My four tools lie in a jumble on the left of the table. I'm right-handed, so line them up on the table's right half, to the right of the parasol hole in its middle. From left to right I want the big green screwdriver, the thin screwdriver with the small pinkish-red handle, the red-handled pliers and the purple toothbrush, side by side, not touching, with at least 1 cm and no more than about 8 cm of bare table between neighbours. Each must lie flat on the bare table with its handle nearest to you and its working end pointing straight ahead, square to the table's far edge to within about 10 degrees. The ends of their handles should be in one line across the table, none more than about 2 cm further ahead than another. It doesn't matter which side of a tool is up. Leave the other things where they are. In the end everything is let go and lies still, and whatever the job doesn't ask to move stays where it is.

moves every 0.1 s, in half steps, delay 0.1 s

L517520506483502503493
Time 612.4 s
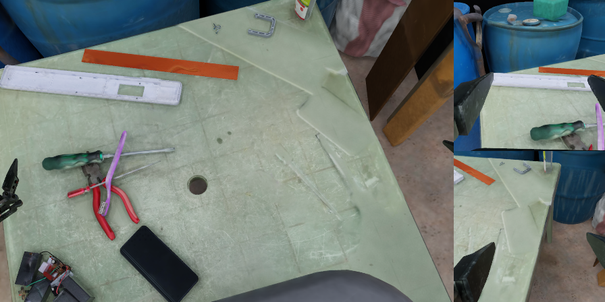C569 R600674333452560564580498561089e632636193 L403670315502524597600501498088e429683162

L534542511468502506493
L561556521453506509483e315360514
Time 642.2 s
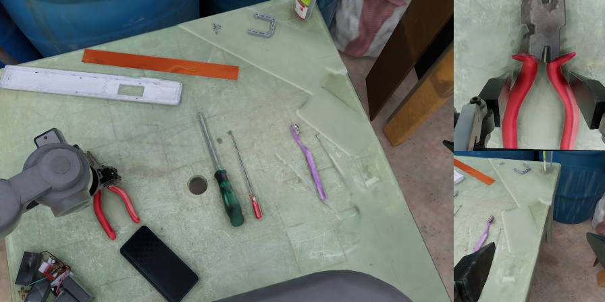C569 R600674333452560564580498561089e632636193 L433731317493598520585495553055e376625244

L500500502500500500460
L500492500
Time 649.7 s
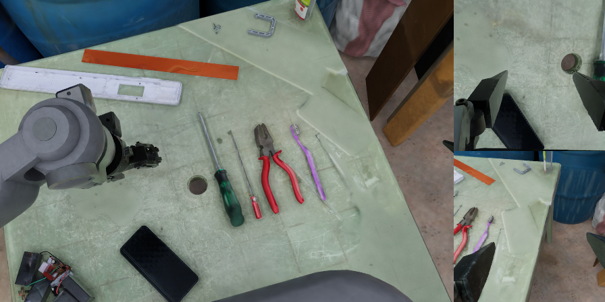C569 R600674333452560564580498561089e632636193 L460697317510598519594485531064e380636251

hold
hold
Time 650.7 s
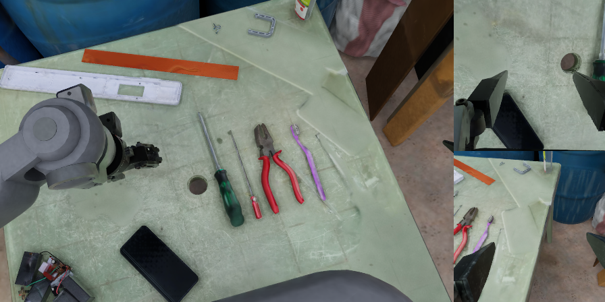C569 R600674333452560564580498561089e632636193 L460697317510598519594484531064e380636251

done
